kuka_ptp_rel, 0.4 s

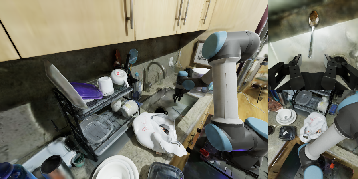R joints -228 -58 112 -144 -90 152, 468 -322 142, -1 0 -100, 34 94 0, 50. Camera 207 602 800, 57 -64 -51, -75 -66 -3

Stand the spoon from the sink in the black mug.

PTP_REL {A1 0.12, A2 -0.13, A3 -0.16, A4 0.49, A5 -0.10, A6 -0.35}
GRIP(50.0)
